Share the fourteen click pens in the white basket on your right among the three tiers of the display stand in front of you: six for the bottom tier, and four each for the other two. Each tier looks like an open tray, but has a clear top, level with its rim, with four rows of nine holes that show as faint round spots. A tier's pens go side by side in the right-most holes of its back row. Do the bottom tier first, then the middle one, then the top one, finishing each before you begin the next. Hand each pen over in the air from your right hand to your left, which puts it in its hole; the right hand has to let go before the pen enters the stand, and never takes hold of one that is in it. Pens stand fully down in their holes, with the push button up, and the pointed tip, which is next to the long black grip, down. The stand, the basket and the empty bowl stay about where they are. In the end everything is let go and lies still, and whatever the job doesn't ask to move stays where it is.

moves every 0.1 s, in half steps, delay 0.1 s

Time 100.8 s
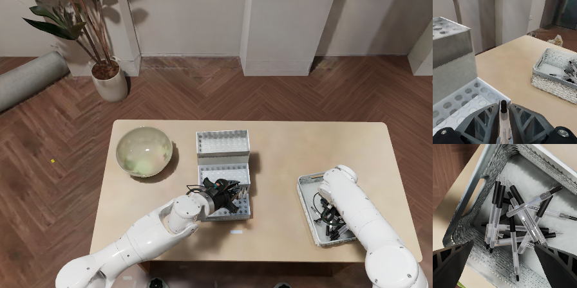C560 R611804347533594493435528571070e596704282 L521780368566548558567496426010e414750284

R501516497489528479500 L499506507508498508491
R499512498492516486500 L502502504504498505491
R496508502
hold
hold
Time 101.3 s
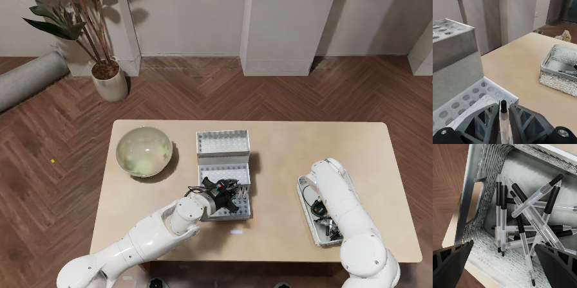C560 R612806347542589481451539578070e588710289 L520781369563548561569503428010e415750285

hold
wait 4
R505510507506488508460 L500506500
R510522513511478515460 L503514501
R520528511513478514463 L501518502
R523532512515478513482 L498522501
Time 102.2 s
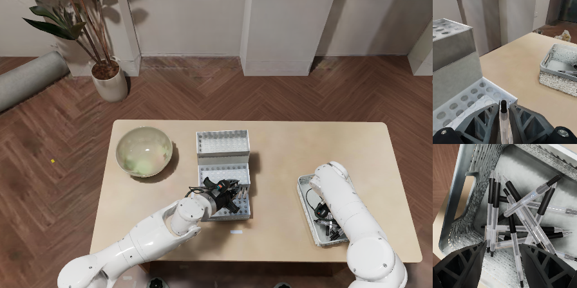C560 R612809349537592490440532574032e591709286 L521782369563548561569503427010e415750285

R519534509515476513493 L498524501
R518532505513476514500 L500526500
R513528501515476513500 L500532500
R513524499516476511500 L498534501
R511524495507488506500 L497536499
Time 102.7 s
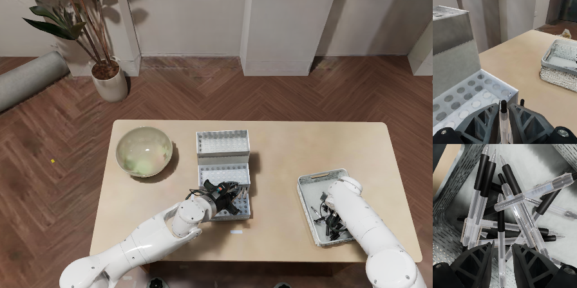C560 R615817353525596511421514560020e600709280 L521787370563548561569503427010e416752284

R512524497 L498536501
R507524501 L498528501
R504522500 L497520499
R504514500 L500510500500502500514
R503506501 L500508500500502500507
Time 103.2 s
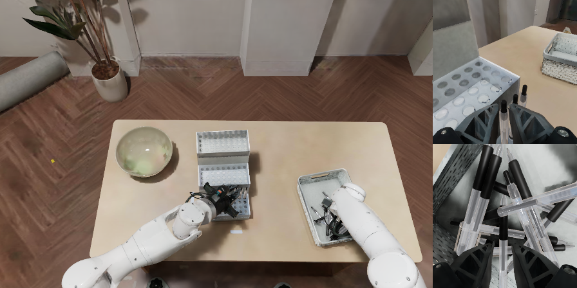C560 R617823353523596513420511558020e601712278 L521793370563548561568503427010e416753284

R500500500500498500481 L491494495
R500498500500498500481 L484482488
R500476500500500500492 L475470483
R501456502500500500492 L471464480
R496428506503500501493 L473458479e471496478
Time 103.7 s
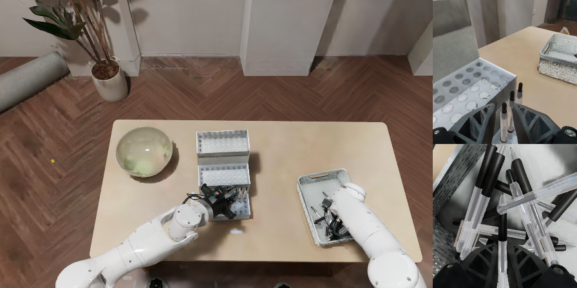C560 R617821352523596513419512558008e602711278 L518789367564548560568503426017e413752282

R492412508 L473454479e471496478
R490410511508498503492 L482472488
R489424514513496505492e531478456 L490492498
R493440510513498505493e530488458 L496502500
R493454505511498504493
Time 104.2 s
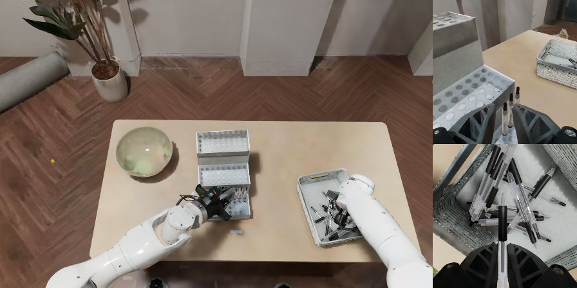C560 R615802354521596518418508557008e606703271 L514782363564548560568503426017e408751279

R496466506508498503493 L496502502
R493472510508498503493
R492478508508498503492
R491482508508498503493
R494484507508498503493
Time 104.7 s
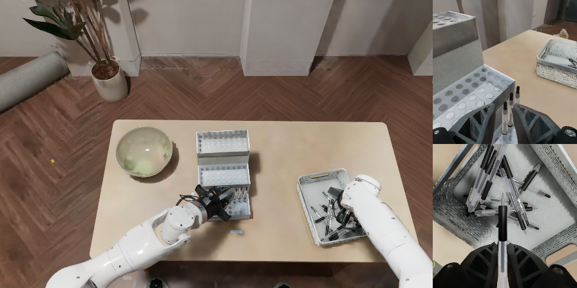C560 R613795355518595524417502556008e610701266 L514782363564548561568503427017e408751279

R494484507507498501493
R494484507507500501493
R492484506505498502493
R495488504505498502493
R499492503
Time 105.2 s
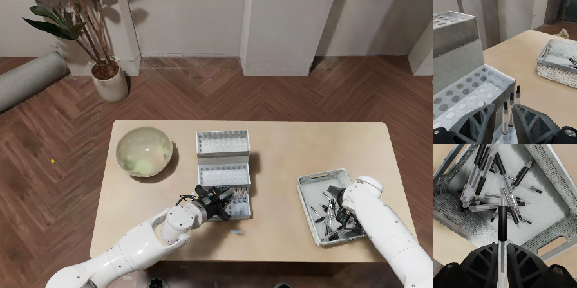C560 R612792356516594529416498555008e611701263 L514783363563548561568503427017e408751279

hold
hold
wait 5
R487498501505490502493 L521482497497502497508
R475496502511478504493 L542464497492506492508
R470498500511476506493 L561450499492508492505
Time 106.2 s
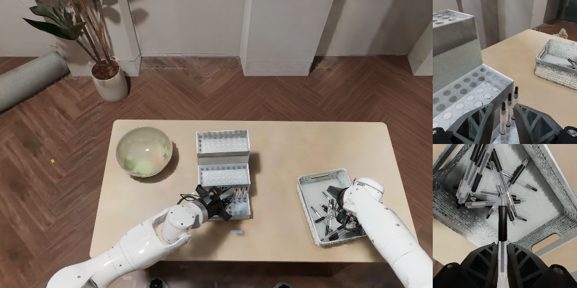C560 R610791357514593534413494549008e612701261 L516781363565549559567500426021e409751280

R469498498512478503493 L562452501493508494500
R477498497508484503493 L548462501498506495500
R469498498508484503492 L545466504496506495500
R460496502514478502492 L554468503491508495500
R446498502516474502493 L557464505492508492500
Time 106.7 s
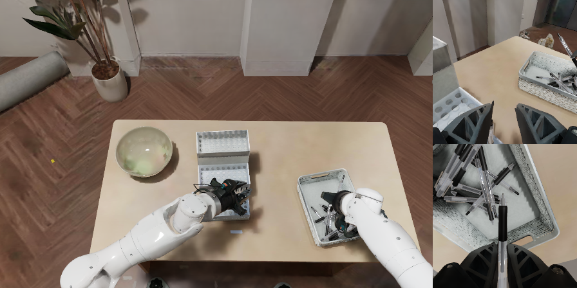C560 R602790358504589545406488531008e616703255 L529773363570549552563492423024e418750287

R445498500514476502493 L550472504492508492500
R443498499514476502493 L543478503490510493500
R445500500516476502493 L539480505490510493500
R445502498518476501493 L534482507491508495500
R446506496515478500493e507522486 L530486504491508495500
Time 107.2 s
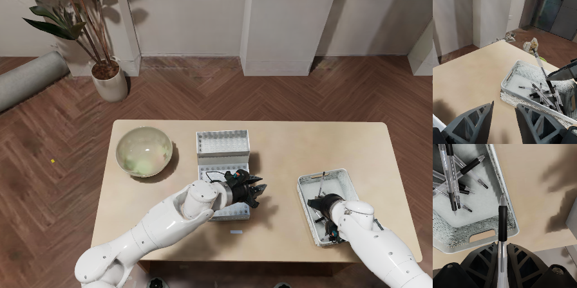C560 R587788360491580559401484506008e618706250 L540767364577549542556481419024e426748292

R444506496515478500493 L526486504490508493500
R443506499517478499492 L523490503490508493500
R444506496517478499493 L521490502491508495500
R446504496517478499493 L518492501491508495500
R469508494508488499492 L512494501495504498500
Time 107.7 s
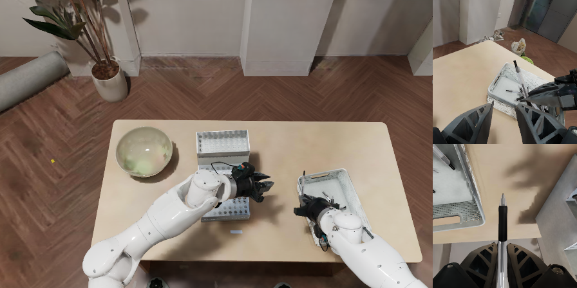C560 R573786361478569569402486483008e619709248 L545765365582547532549471418024e431746295

R473508494508490499493 L512498501495504498500
R467500499514486498493 L514496498494506496500e507478512
R469504494510488498493 L511498500495506498500e505476511
R476504495510490498493 L507498501496506500500
R479500498512488497493 L510498502495504498500
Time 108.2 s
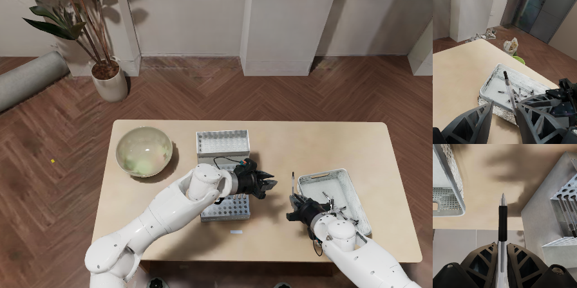C560 R565785361472561574405491471008e619710248 L548764365585546526544465417024e433743298

R483504496510490498493 L513496499495504498500
R488502497508492499493 L510498498495504498500
R489500496507492497493 L510498498495506498500
R492496497510490498493 L510498498493506499500
R492494497513488499493 L511496500493506499500e511478510
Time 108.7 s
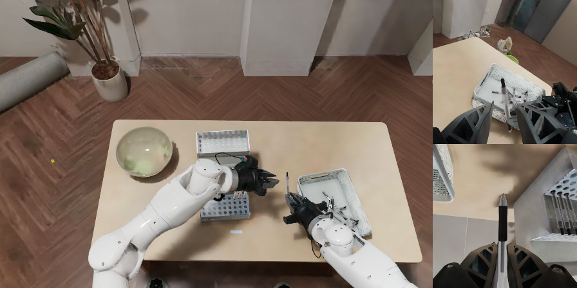C560 R561783362466554577408496462008e619711248 L549764366587545520540460418024e435741299

R498500496508494499493 L511496500e507480510
R503506497 L505500502
R503506497 L505500498
R504506498 L505500496
R502506499 L505498496
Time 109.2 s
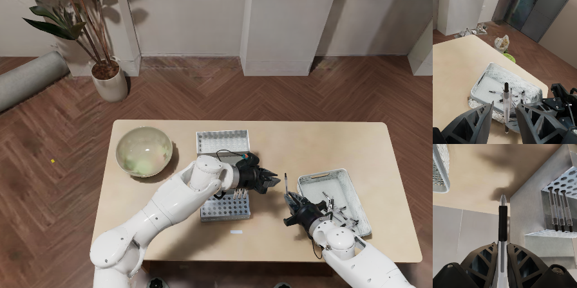C560 R560782361463550578409499458008e619711247 L550763366587545518539458418024e437739300

R502504499 L503498497
L503498497
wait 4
L518508505
L534516509497500499500
L541520508
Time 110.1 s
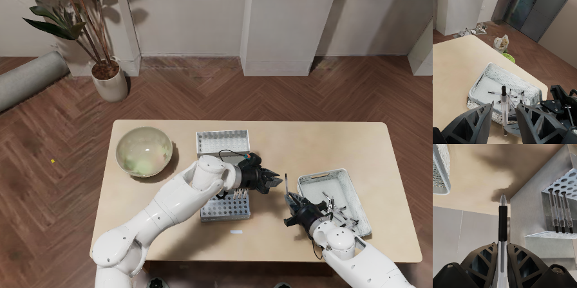C560 R561783361463550578409499458008e619711247 L553764366587545517538457418024e439738301

L537520510497498499500
L527516508
L520512506
L507506506500500500476
L499500503500500500476
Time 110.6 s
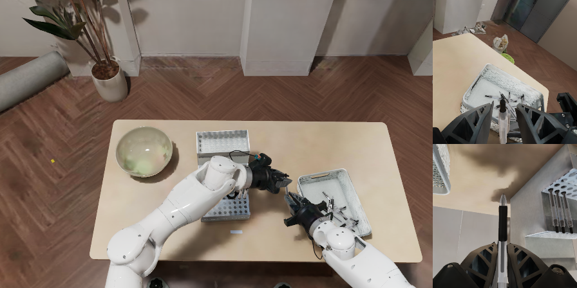C560 R561783361463550578409499458008e619711247 L561768367588545517538456419018e447739302

L497500503500500500489
L496500502500500500491
R499500498500500500514 L497498503500500500491
R501498497500500500514 L497498503500500500491
R505492487499500498511
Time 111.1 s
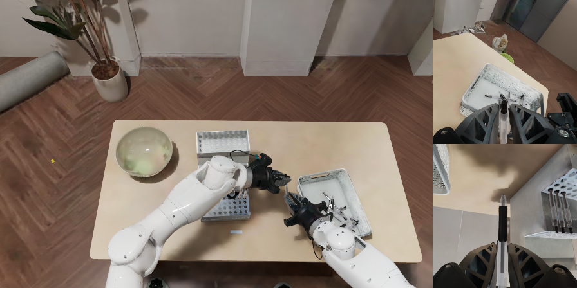C560 R561783361463550578409499458015e619711246 L561768367588545516538456419010e447739302

R509484476
R534482468492506506500 L480508500504496500491
R554486463481514511500 L460512498508494503491
R553484472484516509500 L459514496505496502491
R553488481488514507500 L456510495505496502491
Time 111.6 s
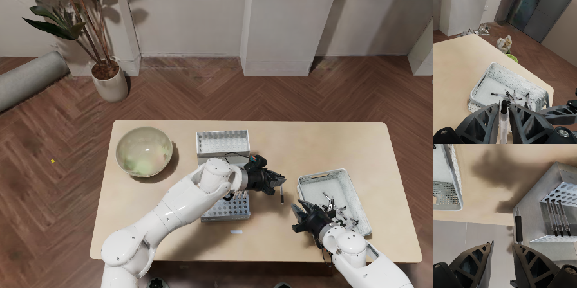C560 R568782353466558574407492464021e621714236 L556769368587546520541459418010e442740300

R564504481484514509500 L450512496505496502491
R573508483484516509500 L445514494505496502491
R551502491489512505500 L463510495
R550506493489512505500 L464508494505496502491
R559514489485514506500 L458508494507496501491
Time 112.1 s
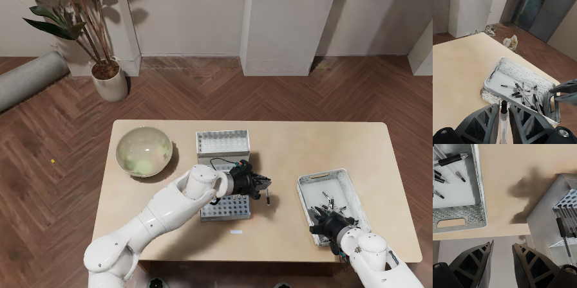C560 R582784348470566569405482476021e622717228 L545772367585547525544464418010e431742297

R573518487484518507500 L449512494505496502491
R571518488479520507500 L449514494506494504491
R570522491477524508500 L450512496509494505491
R549512498486516504500 L467508495506496504491
R542514497484518503500 L468508497506494504491e476514480
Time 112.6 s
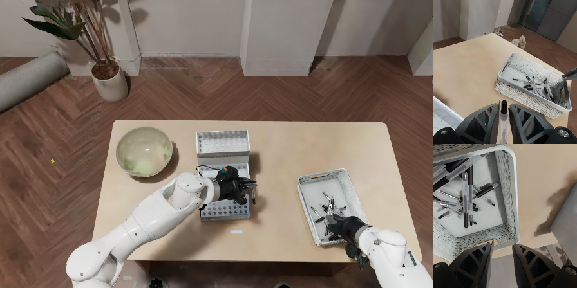C560 R598790344476576561404473496021e622717228 L533774366582548532549470418010e421744292

R548518494476526506500 L465508496508494503491e472514475
R547518497476528504500 L461512495508494503491
R541516499476528504500 L466510497509492505491
R532516499476528504500 L471508499509492505491
R530518500477530502500 L475508498509494505491
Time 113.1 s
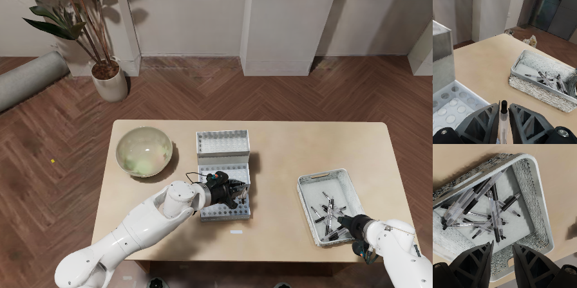C560 R609795343485586548408470526021e622714234 L524777365578548540555479419010e414745287

R523518498476530500500e495494539 L478508501510494507491
R521516497478530499500e494498542 L483508501510494507491
R513522494476530500540 L487508499509494505491
R514518496478532499540 L487508499509492505491
R512510503481532495536 L487508501509492505491
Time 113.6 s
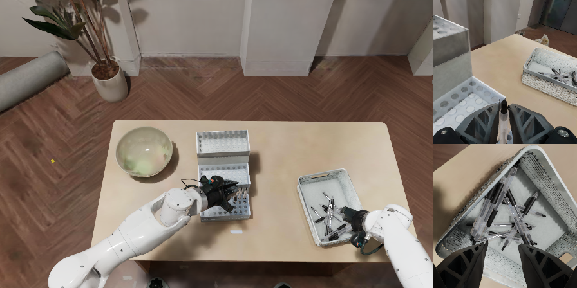C560 R615800341495595531421477557044e620711245 L519778366572548550561489422010e411746285

R513512499478532494517 L489508500507494506491
R509512500481532495506 L490510502508494508491
R508512503482530495500 L493510503508494508491
R504510500487518495500 L496508502503496503491
R503510501489520494500 L500506504503496503491
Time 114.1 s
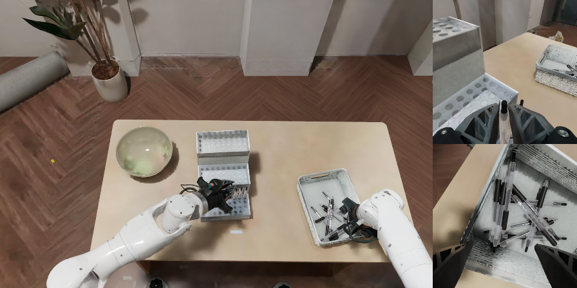C560 R617802341505599515440491580070e616709257 L516780368566549557566498425010e410746284

R504514500486528493500 L499506507507494506491
R501512502489518494500 L502506504506498504491
R499506503496506495500 L505504498
Re502510499 L503502497
Re503510497
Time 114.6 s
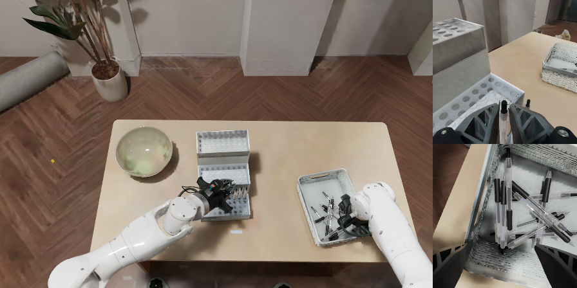C560 R618804341511599506452500588070e612708264 L515780369563548561568503427010e411747284

hold
hold
hold
hold
hold
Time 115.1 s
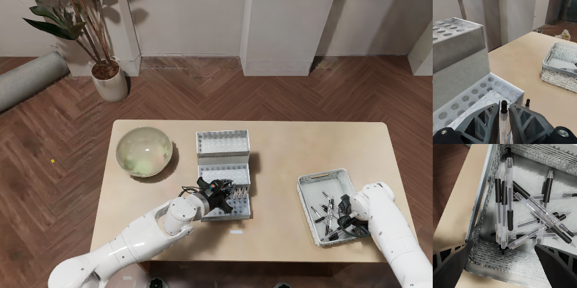C560 R618804341511599506452500588070e612709263 L515781369563548561568503427010e411747284

hold
hold
R505518502498500505460 L503508501497500499491
R511536504495500509460 L503514501496500495491
R512548503493500510460 L501518502
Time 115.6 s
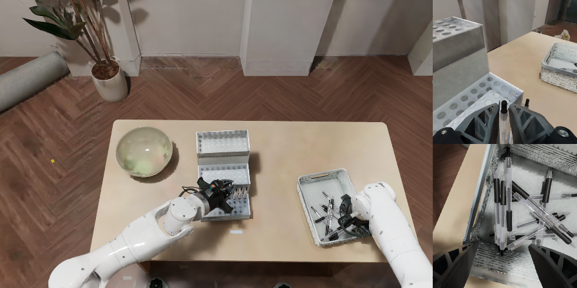C560 R619806342508600505452500588047e612711264 L516781369564548560568502427010e411747284

R508552503493500510478 L498520501
R504548500493502510490 L500522500
R502540499493502510500 L500524500
R500530500 L501530502
R500526500 L499532503
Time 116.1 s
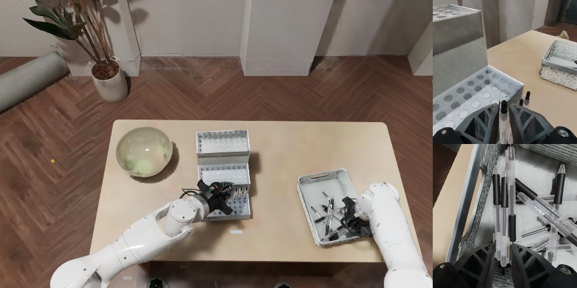C560 R620817342500600500453500588016e608716271 L516786369564548560568500427009e411749283

R498522501 L498534501
R500520500 L500532500
R500516500 L500524500
R498512501 L500516500
R498506501 L501510502500500500514
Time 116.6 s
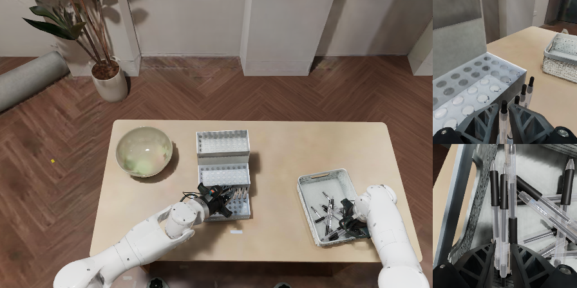C560 R620821342500600500453500588016e606718273 L516793369564548560568500427010e412751282

R500504500 L501506502500500500507
R499502498500498500485 L493494494
R499500498500498500485 L486482489
R497480499500500500492 L478470484
R500458500500500500492 L471460480
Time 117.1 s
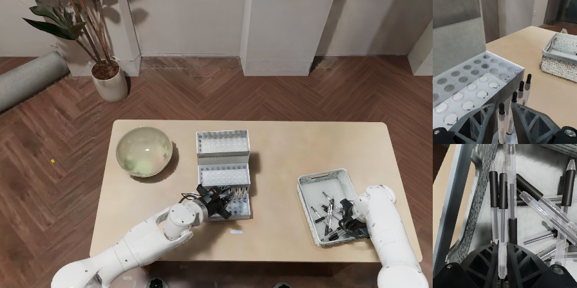C560 R620821342500600500452500588009e607718272 L514792367564548560568500427017e410750281

R498430510503500501492 L471454480
R496414515 L474452481e473490479
R494414520511500495492 L484468489e485498487
R494426520516500491492 L493488499
R493440514516500493492e525488458
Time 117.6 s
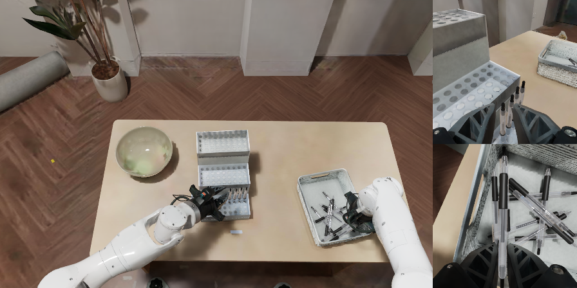C560 R620805343503600503453499588009e610712268 L510783363565548560568500427017e404748277

R497452512515500494492e521496464 L496500502
R496470506510500498492 L496500502
R495478509509500496492
R495478513511500495492
R492480512511498495492
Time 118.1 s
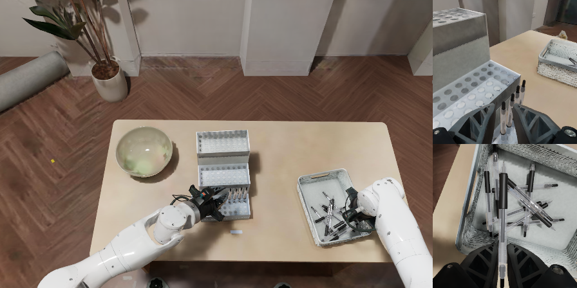C560 R619796346509599513453493588009e614710261 L509783363564548560568500427017e404748277

R494484511509500496492
R494486511507500497492
R496484511509500496492
R496484511509500496492
R494488507505498498493
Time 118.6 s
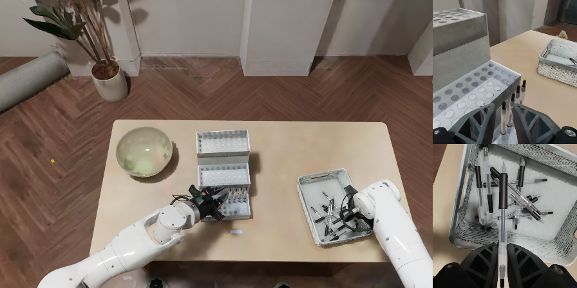C560 R618793348513597520452488587008e615709258 L509783363564548560568500427017e404748277

R497494503
R499496503
hold
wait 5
R487498506507486501493 L521484497497502499508
R475494509514470502493 L542470497495506498508
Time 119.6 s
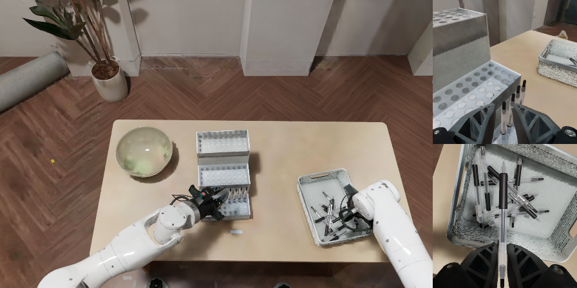C560 R617792349513596523450486585008e616709257 L509783363564548560568500427018e405748278

R471494504515468504493 L563454499498508496505
R471492504514472502493 L564454500498506496500
R476494504512480501493 L552462499498506496500
R466492506513478501493 L554464503498506496500
R454490509517470499493 L562466506497506497500
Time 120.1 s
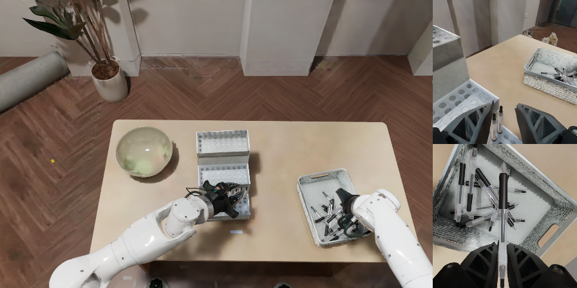C560 R609790352504593538431475568008e618710250 L522774362568549554564496423024e412748284

R469494503509480500493 L545474502
R469494503511482500493 L537478504498504496500
R453490512519474498493 L544480505495506498500
R441492511521468497493 L551474506494508496500
R443494510521468497493 L544474507496508495500
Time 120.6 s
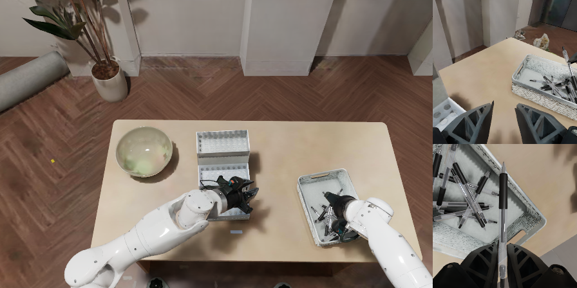C560 R598787355495586551417468545008e620711245 L534769362572550549560491421024e420747290

R442496508520468496493 L538482507497508497500
R443498505519470494493 L535486504497508497500
R442498508522472495493 L530490504497508497500
R443496510524472494493 L528492503494508496500
R444498507523474492493 L523492503495508498500
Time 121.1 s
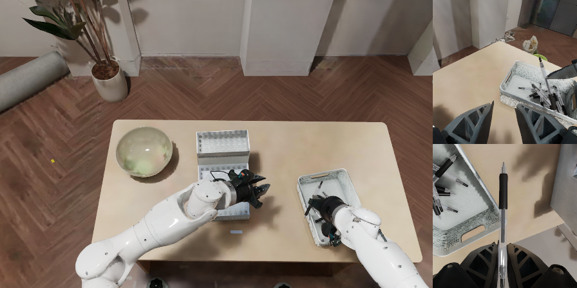C560 R584783360482573566407466512008e620713243 L542766364576549542554486417024e427745294

R444498507524474490493 L521492504495508498500
R441498506524474490493 L519494503495508498500
R440498507525474491493e499516507 L517496504495506498500
R462504504513486494493e500514504 L512498501
R469510498511488495493 L511496500497504499500
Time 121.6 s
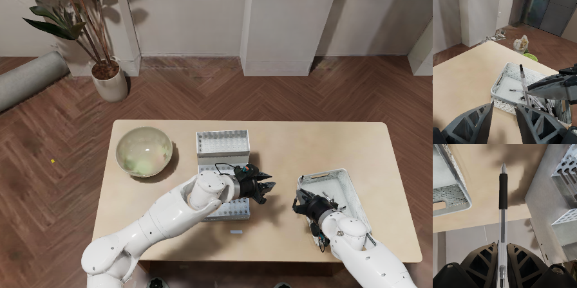C560 R570780363472559576404475484008e620715243 L546764365580549535549481415024e431743297

R464500503518484492493 L513498499497506497500
R466500502515486494493 L512496501497506497500
R472502501515488494493 L510498502
R477496502516488493493 L510496502497504499500
R479502498512490493493 L511498500e506482508
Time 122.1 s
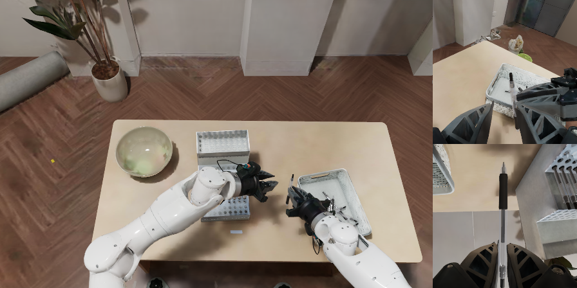C560 R563778365467548581406485470008e620716245 L548764365582549530545477414024e433742298

R485500500511492495493 L510498502499504498500e504482509
R487498499513490494493 L508498503500504500500
R491496500514490492493 L508498503498504501500
R493496499516490493493 L511496500497506499500
R496498500513492494493 L509498500
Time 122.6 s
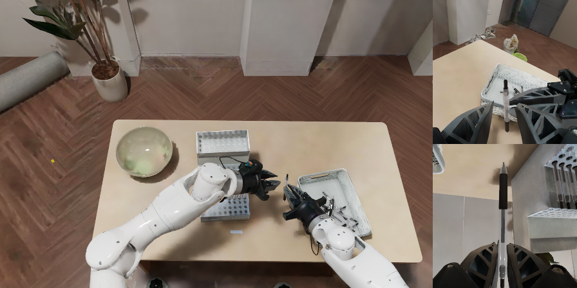C560 R559775365462539584408496460008e620717245 L550763365584548526542475413024e434739299

R501506497 L505500502
R501504497 L504498500
R499504498
R499504498
R501504497
R501504497
R499504498
hold
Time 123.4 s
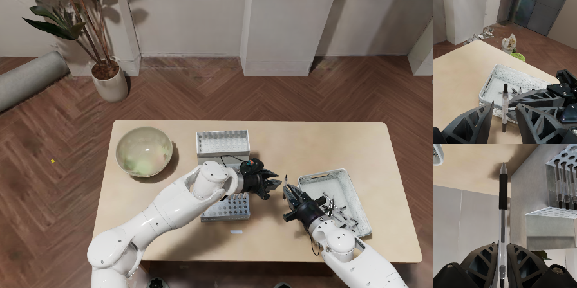C560 R559775365461537584409499458008e620717245 L551763365584548525541474412024e435738300

hold
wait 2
L517510504
L534518509
L539520509
L534518509502500499500
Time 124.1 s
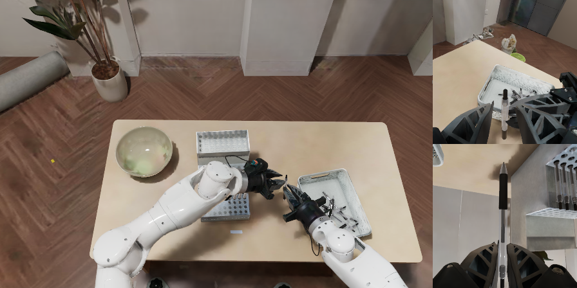C560 R559775365461537584409499458008e620717245 L555765366584548525541475412024e439738301

L526516508
L519514505
L508508503498498501476
L502502499500500500476
L499500498500500500489
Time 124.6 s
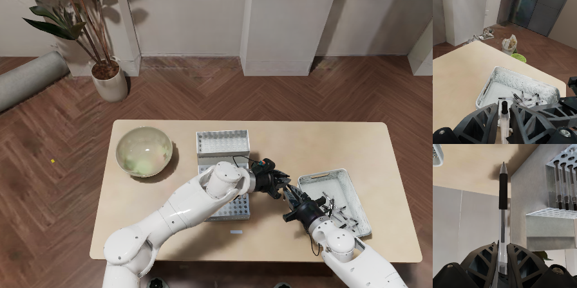C560 R559775365461537584409499458008e620717245 L560768368584548526541475412011e445739301

L497500499500500500491
R502500499500500500514 L497500499500500500491
R502500499500500500514 L500500500500500500491
R507494486500500500510
R515488474
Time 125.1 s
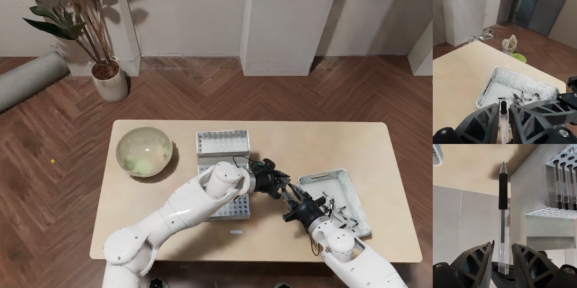C560 R559775365460537584409499458020e620717244 L560768368584548526541476412010e444739301

R536494462485506505500 L478506499501498502491
R553500457471512508500 L458512499503494503491
R542490477484510507500 L466510502
R545496487487508506500 L465508496
R555518480479510507500 L450508496503496501491
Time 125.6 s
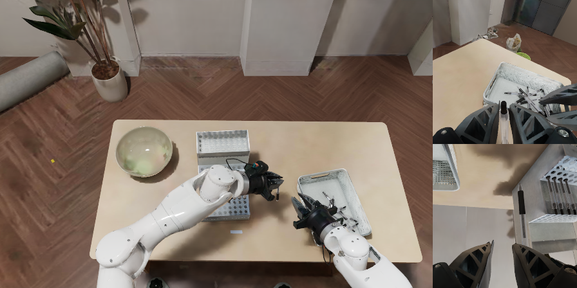C560 R567776356463548579408489463021e622716234 L554769367583549529543478413010e438740300

R563516485481512506500 L443512499503494501491
R562520488479512507500 L447512493503496501491
R567526488477514508500 L443512495504496500491e452520475
R560522491480512504500 L446510497504496500491e458520475
R557524490478514505500 L447512493503496501491
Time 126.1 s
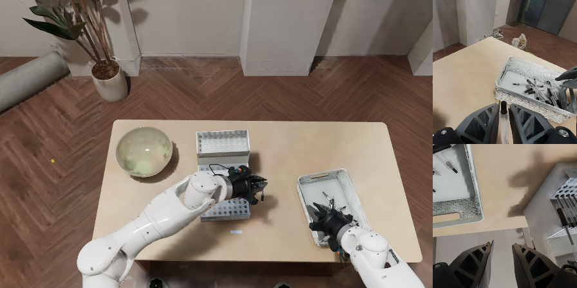C560 R581783351467562571406477476021e622716230 L541772366581548533547481414010e427743295

R560528491472518506500 L444512492503494503491
R542518497482514504500 L460508498503494503491
R535514500484514503500 L466508497503496503491
R543526494474518505500 L460506498505496502491
R545526498471522504500 L452510499505494502491
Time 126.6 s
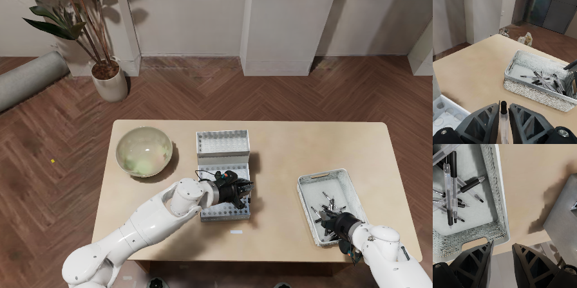C560 R593791348473575560405469495021e622716232 L530775365579549538550484415010e418745290

R539522500470522502500 L458510499503492503491
R530518500470522502500 L465508500503492503491
R529514501472524501500 L469506498505494502491
R522514501473524499500 L472506501505494502491
R521514502472524497500 L475508502505494502491
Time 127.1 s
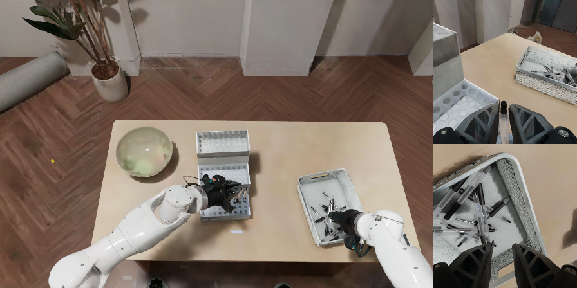C560 R602798346482589542408470524021e621715241 L520777365575549544556489418010e411745285

R514512502472524497500e488504551 L479506503505494502491
R514510502472524497500e486504552 L479506503503494503491
R508516499472526497500 L484504503503494503491
R508514499473526494500 L485502505506492504491e494512487
R507510501475526493540 L486504504506494504491e497514488
